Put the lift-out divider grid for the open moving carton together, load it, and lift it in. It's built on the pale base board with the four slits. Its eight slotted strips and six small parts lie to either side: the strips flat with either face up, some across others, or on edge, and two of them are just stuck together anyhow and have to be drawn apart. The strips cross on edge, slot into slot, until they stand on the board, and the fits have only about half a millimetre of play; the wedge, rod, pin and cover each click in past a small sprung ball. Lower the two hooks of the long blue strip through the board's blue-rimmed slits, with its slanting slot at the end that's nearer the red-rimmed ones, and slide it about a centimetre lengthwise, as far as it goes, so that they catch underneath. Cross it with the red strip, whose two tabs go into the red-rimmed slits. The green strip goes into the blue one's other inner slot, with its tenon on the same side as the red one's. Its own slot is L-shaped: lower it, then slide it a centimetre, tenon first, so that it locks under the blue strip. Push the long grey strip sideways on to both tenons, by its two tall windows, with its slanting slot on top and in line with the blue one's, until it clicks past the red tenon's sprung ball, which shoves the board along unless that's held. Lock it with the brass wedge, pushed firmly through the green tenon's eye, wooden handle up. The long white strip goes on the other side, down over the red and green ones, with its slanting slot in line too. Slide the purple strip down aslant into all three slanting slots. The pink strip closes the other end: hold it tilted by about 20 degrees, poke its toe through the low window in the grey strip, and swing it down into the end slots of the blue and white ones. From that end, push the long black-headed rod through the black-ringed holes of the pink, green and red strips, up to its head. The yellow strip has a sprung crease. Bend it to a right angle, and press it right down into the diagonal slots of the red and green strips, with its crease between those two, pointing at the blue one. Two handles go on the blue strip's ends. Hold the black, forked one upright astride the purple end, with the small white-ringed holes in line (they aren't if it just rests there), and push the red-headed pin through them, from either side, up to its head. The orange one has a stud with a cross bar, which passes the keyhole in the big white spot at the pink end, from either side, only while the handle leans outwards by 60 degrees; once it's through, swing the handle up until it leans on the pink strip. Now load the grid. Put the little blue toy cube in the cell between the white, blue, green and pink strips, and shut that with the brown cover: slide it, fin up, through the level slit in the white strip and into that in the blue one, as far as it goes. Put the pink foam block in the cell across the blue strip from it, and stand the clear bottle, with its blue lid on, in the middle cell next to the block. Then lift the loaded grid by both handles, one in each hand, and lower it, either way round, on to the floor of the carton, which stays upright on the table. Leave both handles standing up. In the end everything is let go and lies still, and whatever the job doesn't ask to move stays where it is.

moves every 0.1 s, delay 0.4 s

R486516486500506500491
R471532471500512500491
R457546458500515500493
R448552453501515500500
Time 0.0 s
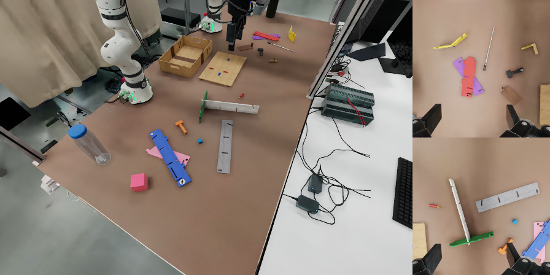C554 R524598431501600499460500408089e415549476 L637591654499600505454504411089e537548708

R444553455501514499500
R444552459500512499500
R445551462500510498500
R446551463500509498500
R446552463500508498500
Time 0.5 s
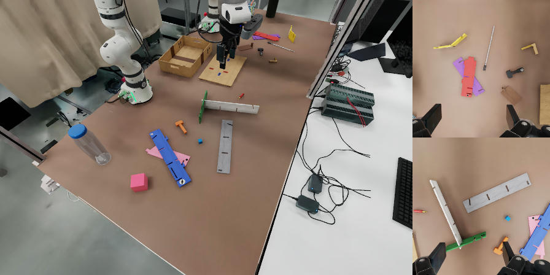C554 R515612417500600499448499414080e411547476 L637591654499600505454504411089e537548708

R446552462500507498500
R447552462500507498500
R449552462500507498500
R451553462500507498500
R453555462501507498500
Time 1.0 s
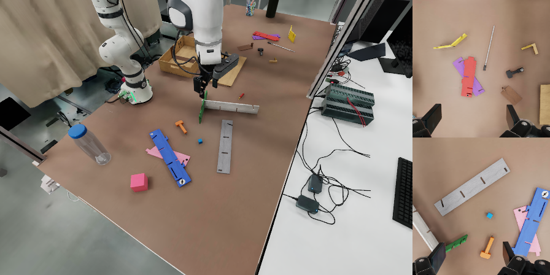C554 R494635397499600500435499424080e404546474 L637591654499600505454504411089e537548708

R455558461501507499500
R456559460501508499500
R458561460501508499500
R459562460501509498500
R461565461501510499500
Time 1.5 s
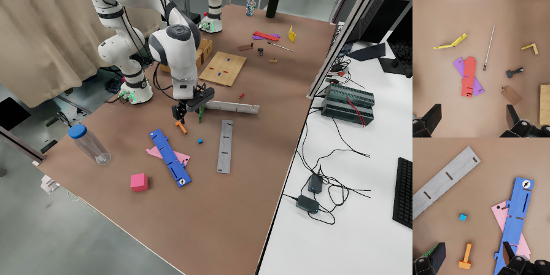C554 R476654383500600499428499430080e403547470 L637591654499600505454504411089e537548708

R462567461500511499500
R473568470500509499500
R482568477500507499500
R493547486500503499500
R500526491
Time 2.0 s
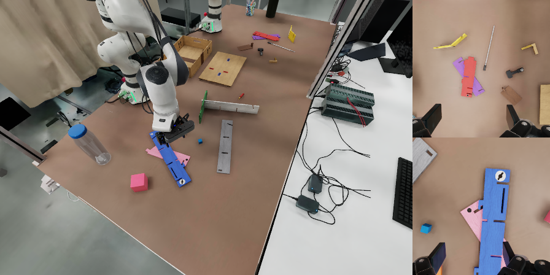C554 R457679367500600500419500442080e410552459 L637591654499600505454504411089e537548708

R505508493
R507498493
R505496494
R503497496
hold
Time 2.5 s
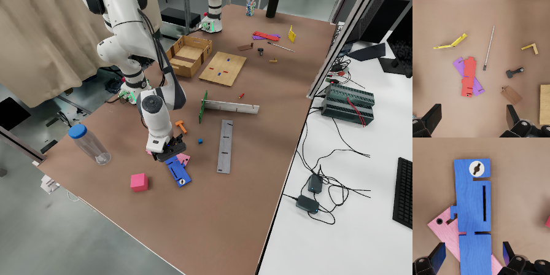C554 R451697363498600501416499446080e416559450 L637591654499600505454504411089e537548708

hold
R500502501
R500501502
R499501501
R499501501
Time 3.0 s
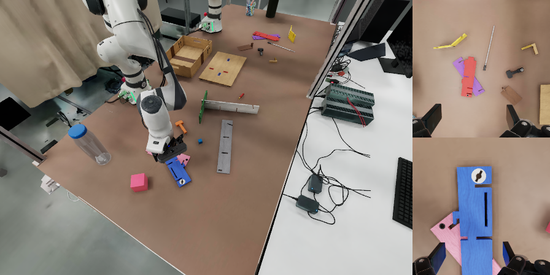C554 R452696361501600500416501446080e416559450 L637591654499600505454504411089e537548708

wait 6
R486491523
R472483546
R459478568
R452472581
R458489576498500500500
R467508567497501500500
R480512545497501500500
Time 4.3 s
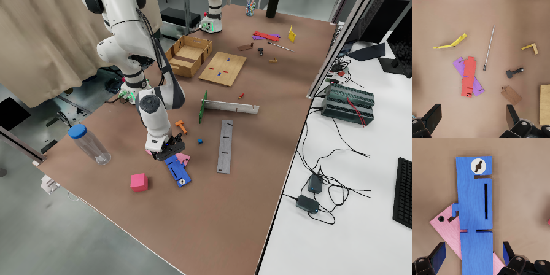C554 R447696368500600503416501446080e412556453 L637591654499600505454504411089e537548708

R490510526497501500500
R497503511497501500500
R500497504496501500500
R501495502497501500500
R501495503497501500500
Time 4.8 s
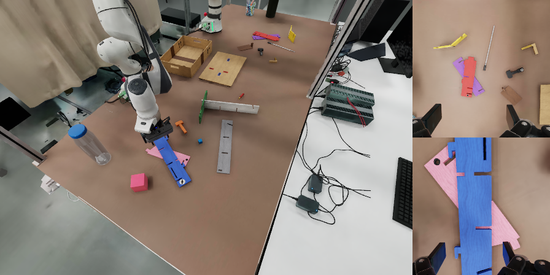C554 R435697388500600504416502446080e402548464 L637591654499600505454504411089e537548708

R500496503
R500497503
R499498502
hold
hold
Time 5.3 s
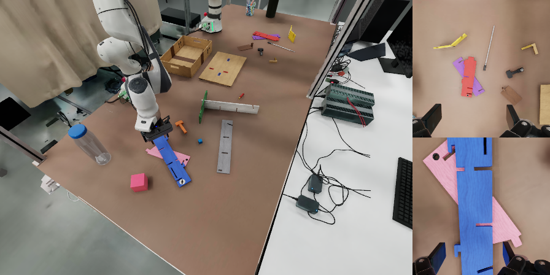C554 R435697389500600502416501446080e402548464 L637591654499600505454504411089e537548708

hold
hold
hold
hold
hold
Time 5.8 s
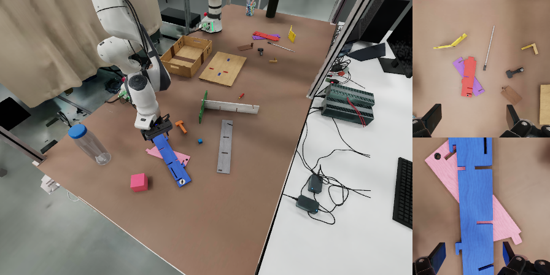C554 R435696390500600501415500447080e401548465 L637591654499600505454504411089e537548708

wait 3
R500518499
R501535499
R501544499
R501548500
R500542499
R500533497
R501523494
R502516493
R502510494
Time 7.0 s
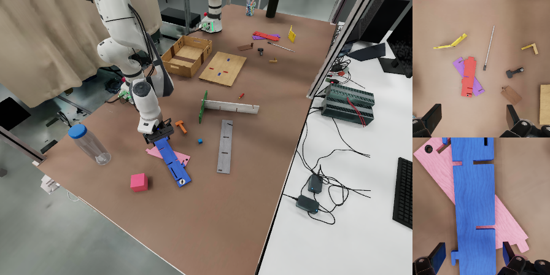C554 R435706390499600500415499447080e407551460 L637591654499600505454504411089e537548708

R502506495
R502504496
R502503496
R502503497
R501503497
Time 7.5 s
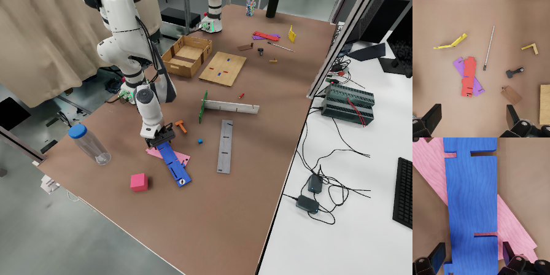C554 R434713390498600500415499447080e412555455 L637591654499600505454504411089e537548708

R500503498
R500502499
hold
hold
hold
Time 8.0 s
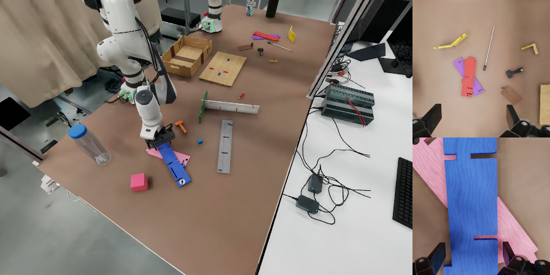C554 R435713389500600501415500447080e412555454 L637591654499600505454504411089e537548708

hold
hold
R500499500500500500460 L481500502501506504460
R500499500500500500460 L461500504501512508460
R500488500500500500460 L442503497501520512460
R500477500500500500460 L430504490500524515460
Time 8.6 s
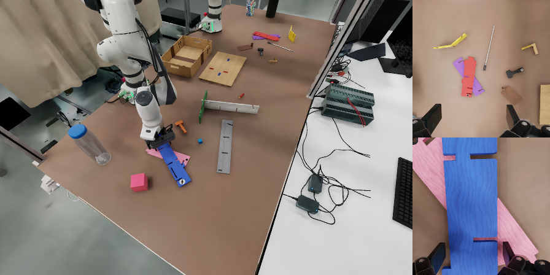C554 R435714389500600501416500446080e412555454 L637591654499600505454504411089e536547708

R499471515503495501460 L423507478499526516466
R497465529507490501460 L420511471499527517476
R501462544509483501460 L421516464498527517486
R504462554511476500490 L422519460497526517500
R511461560509471500490 L425522457496525517500
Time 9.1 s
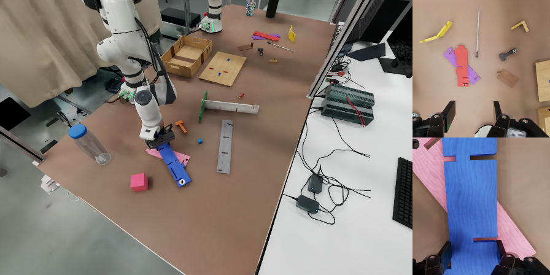C554 R435712388500600500416500445064e410554456 L621593652486599507437497423046e533546708

R518461562508468500490 L427522455495524517500
R529461565505467499490 L431523453495523516500
R536461567503467499490 L434525451494522516500
R541462570501467500490 L437527449494522516500
R543463572500468501490 L440529446493521517500
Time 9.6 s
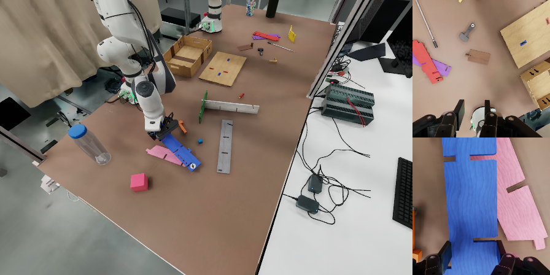C554 R438702401498599511431507428064e404549464 L596599636470595510419481444032e530546706

R542466574498470501490 L443531443492520517500
R540468573497472501490 L445532440491519517500
R536470574496474501490 L447534439490519517500
R532471574495476502490 L449534437489519517500
R527473576494477502490 L451535436487519517500
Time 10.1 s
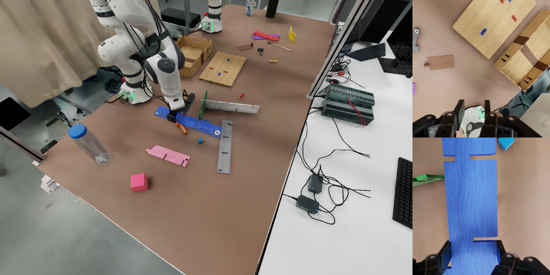C554 R456690425495599513466511407064e397544477 L570609617455588515413461470032e532548700

R524473577493478501490 L452536435486519518500
R520474577493478501490 L454539437486518518500
R516474577492479500490 L456542439486517519500
R512473577492478500490 L459544451490511514500
R511472578491478499490 L462544463493506509500
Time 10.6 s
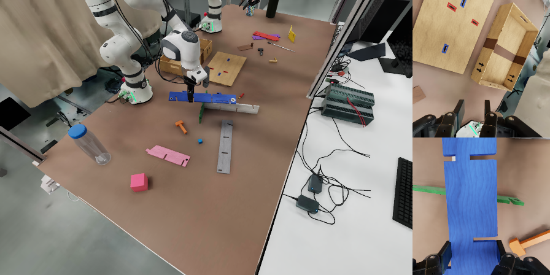C554 R474681455493599508501508400064e392543487 L549624596442580517419442496032e539554689

R509471577491476498490 L474528477496503505500
R509470577490475497490 L485511487497501503500
R509471573490474496490 L494499493497500501500
R511471570489473495490 L499494495497500501500
R517472564489473493490 L500493496497500501500
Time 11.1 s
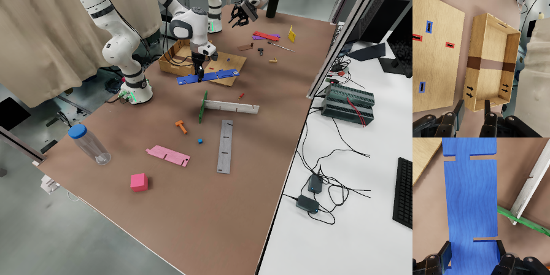C554 R483674487494600500532502405064e386543494 L533642579433571519430430515032e546565677

R523474561489473492490 L499493496
R532477557489473489490 L500495497
R539481555489474488490 L500496499
R543486551489475485490
R544489549490477483490
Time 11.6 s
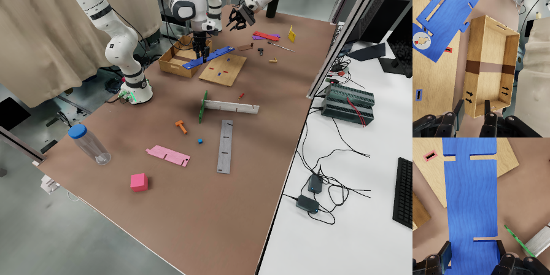C554 R488664518505599490565490424064e383543497 L531644577432570519432429517032e547566675

R541492543490480480490
R537493538490482478490
R533494530490484475490
R530494525491486473490
R532494527492488474490
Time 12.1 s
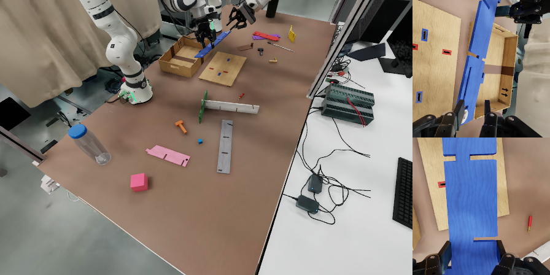C554 R500657539528594483583467454064e387543500 L531643576431570518432429518032e546566675

R535494531494490476490
R527495525497494484490
R521496516500498491490
R515496506500501495490
R511495501500501496490
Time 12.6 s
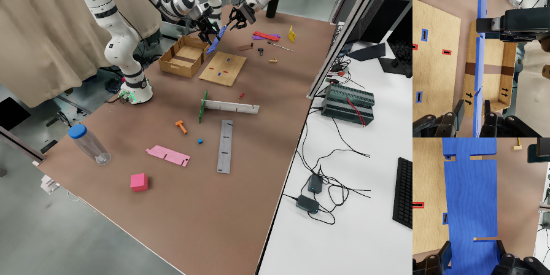C554 R512655552562576481573435481064e394544501 L531643576431570518432429518032e546566675

R508495499499501496490
R506495499499501496490
R504496499499501497490
R503497499
R502499499
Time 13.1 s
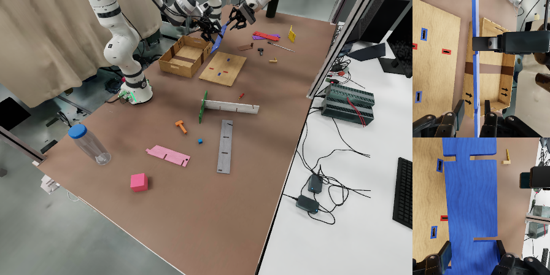C554 R516655557567572483570431483064e400545501 L531643577431570518432429518032e547566675

hold
hold
hold
hold
hold
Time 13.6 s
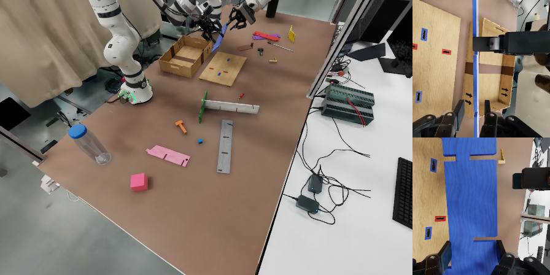C554 R518654557569570482568429482064e400545501 L531643577431570518432429518032e546566675

hold
L493509502
L485518503
L481522505499500499500
L480522506
L484517506
L487512505
L491508504
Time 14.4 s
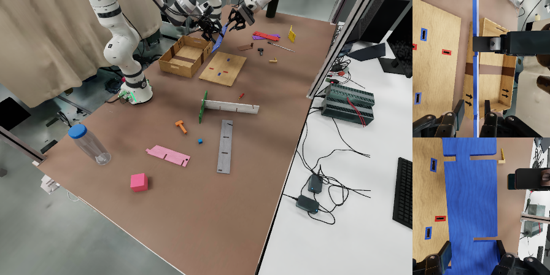C554 R518654556569570482568429482064e400545501 L528647577431570517432429517032e546565676

L493506502
L495503501
L496501500
L497500499
L498499499
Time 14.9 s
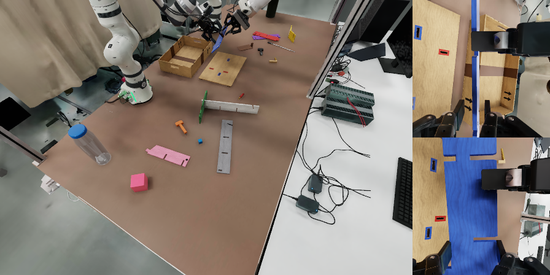C554 R518654556569570482568429482064e400545501 L524652578432571517431429518032e544564677

L498499498
L498499498
L498500498
hold
hold
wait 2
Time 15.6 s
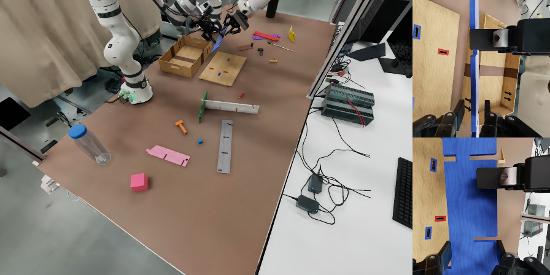C554 R518654556569570482568429482064e400545501 L523652579432571517431430518032e544563677

L502500500
L502500500
hold
hold
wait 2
L500499500500500500468
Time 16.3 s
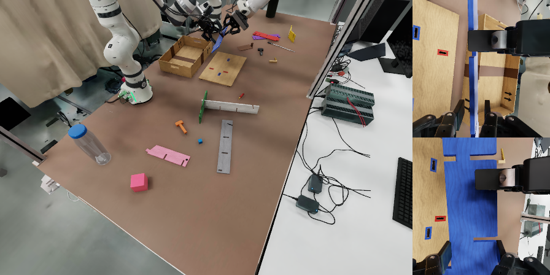C554 R518654556569570482568429482064e400545501 L522652579432571517431430518032e544563677

L500499500500500501468
L500499500500500501470
L501500500500500500480
L500500500500500500490
L500500500500500500493
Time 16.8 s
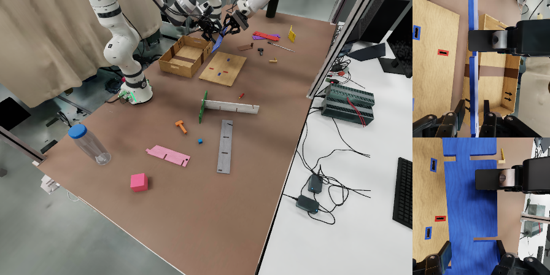C554 R518654556569570482568429482064e400545501 L523652578432571517431430518025e544563677

L500500500500500500493
L500500500500500500493
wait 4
R499500500500500500520
R499500500500500500520
R499500500500500500520
R499500500500500500514
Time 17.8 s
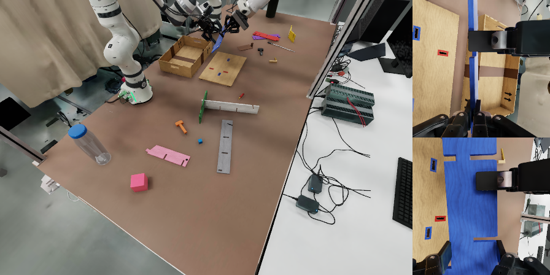C554 R518654556569570482568429482064e400545501 L523652578432571517431430518007e544563677

R499500500500500500506
hold
hold
hold
hold
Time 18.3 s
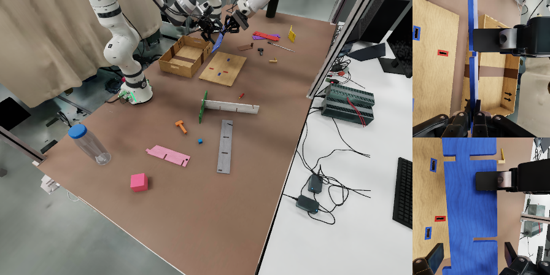C554 R518654556569570482568429482084e399545501 L523652578432571517431430518007e544563677

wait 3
R488488503
R476476507
R469460513501501500476
R465447516500501499476
R473434519508500501478 L502508499497502492493
R482427519515500504488 L504515498494503483493
R500431506521500507500 L507529498491505475493
R516437497525499509500 L506537501490506471493
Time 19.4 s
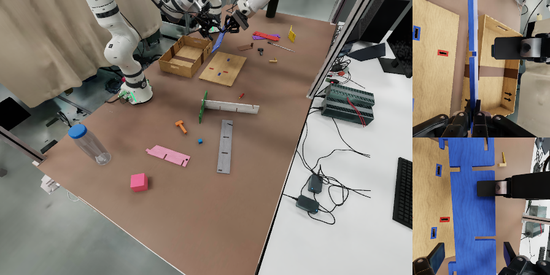C554 R513648561567572483570431482077e393544502 L523652578432571517431430518007e543563677

R532456475526499511500 L508546504490506469493
R542472459526498513500 L511553506490506468493
R543489444524498513500 L514557507491505468493
R541499438521498513500 L515558507491505468493
R533507435519498512500 L513554506492504470493
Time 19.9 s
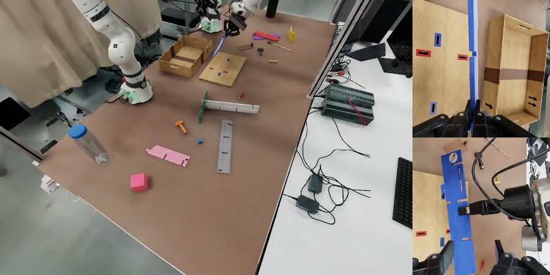C554 R511619564562579503575443465060e376544496 L525662574452587511417451529007e538560677

R526511435518498512500 L510549506493504471493
R515515433517498513500 L507538506495502480493
R508516432517498514500 L504529504497501488493
R499518432517497514500 L504524502498500494493
R493520433517497515500 L506524501499499497493
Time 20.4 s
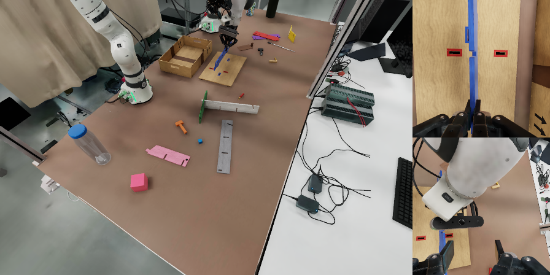C554 R524614539551582525581464453060e380543487 L529682574486599503409486538007e532558677

R484525436519497516500 L504519500
R478529438520498518500 L502514499
R478534444520498520500 L500509499
R481537449521498522500 L500505498
R496543459519498521500 L500504498
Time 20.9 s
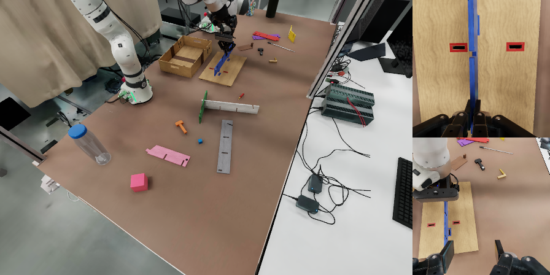C554 R523621507535582546586492449060e384543480 L530693576498600500409498541007e530559675

R510549465517497521500 L500504498
R517540478510497515500 L499504499
R518529488505497511500 L499504499
R514517497501498507500 L500503500
R509505500501499504500
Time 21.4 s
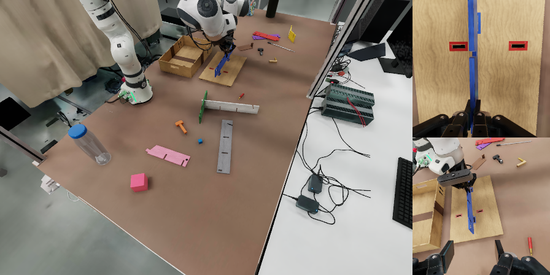C554 R514632487515572568584526453060e395544479 L530694576499600500408499540007e530560674

R505499500
R503498501
R502501500
R502503499
R501504499
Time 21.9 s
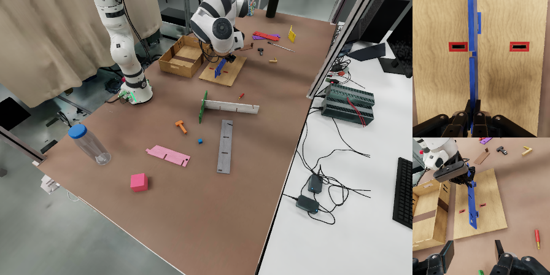C554 R517640484508571570583534456060e410547481 L530695576500600500408500540007e530560673

R501503499
hold
hold
hold
hold
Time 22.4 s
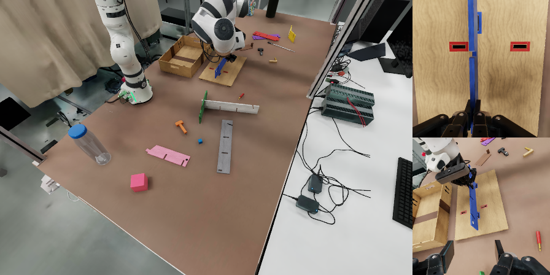C554 R518640484507570571583535457060e412547482 L530695576500600500408500540007e530560673

hold
hold
hold
L500500499
L500502499
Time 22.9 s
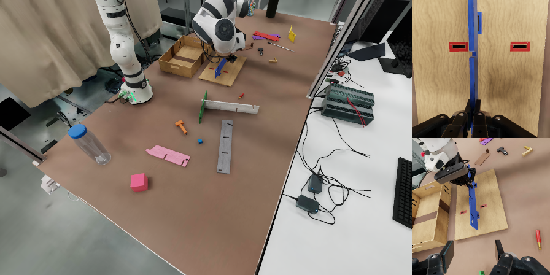C554 R518640484507570571582536456060e412547482 L530695576500600500408500540007e530561673

L500504499
L500505499
L500505499
L500505499
L500505499
L500504499
L500504499
L500502499
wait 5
